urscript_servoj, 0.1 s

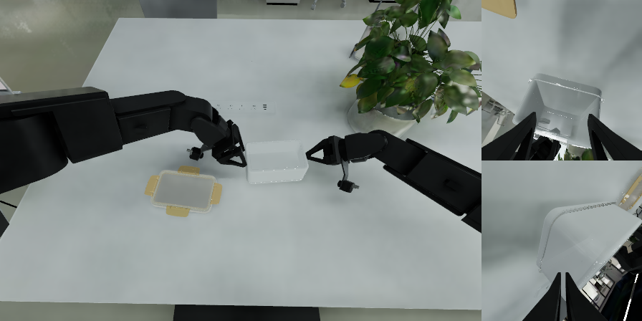R joints -27 43 54 -81 89 -8 -43, 527 -163 74, 20 73 -65, -32 68 66, 5. L joints 56 -25 -90 67 -115 40 37, 523 26 75, -16 -58 -80, 96 9 -25, 55. Torso joints 41. Base. Camera 221 27 591, 49 0 -87, 1 -100 0
servoj([-0.4799, 0.7444, 0.9445, -1.4110, 1.5557, -0.1451, -0.7509]) # right
rq_move(243) # right
servoj([0.9860, -0.4303, -1.5643, 1.1616, -1.9985, 0.6972, 0.6455]) # left
rq_move(114) # left
set_torso([0.041])
set_base([0.000, 0.000, 0.0000])

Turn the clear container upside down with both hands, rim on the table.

servoj([-0.4751, 0.7321, 0.9581, -1.3970, 1.5682, -0.1664, -0.7466]) # right
rq_move(242) # right
servoj([0.9724, -0.4201, -1.5676, 1.1597, -2.0151, 0.6990, 0.6274]) # left
set_base([0.000, 0.000, -0.0001])
